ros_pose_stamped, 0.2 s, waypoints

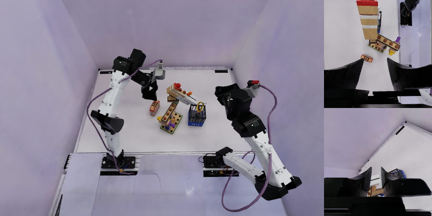R 275 -252 362, 96 -16 -23, -27 -65 -71, 30. L 293 69 315, -6 -74 -67, -100 3 6, 74. Camera -178 27 953, 51 1 -86, 0 -100 -2
right_pose: {position: {x: 0.2749, y: -0.2524, z: 0.3618}, orientation: {x: -0.692, y: 0.366, z: -0.590, w: 0.199}}
right_gripper: {position: 0.0300}
left_pose: {position: {x: 0.2929, y: 0.0686, z: 0.3154}, orientation: {x: 0.646, y: -0.646, z: 0.265, w: 0.310}}
left_gripper: {position: 0.0738}

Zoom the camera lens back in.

right_pose: {position: {x: 0.2753, y: -0.2552, z: 0.3536}, orientation: {x: -0.698, y: 0.362, z: -0.589, w: 0.184}}
right_gripper: {position: 0.0297}
left_pose: {position: {x: 0.2993, y: 0.0680, z: 0.3347}, orientation: {x: 0.618, y: -0.656, z: 0.311, w: 0.302}}
left_gripper: {position: 0.0745}
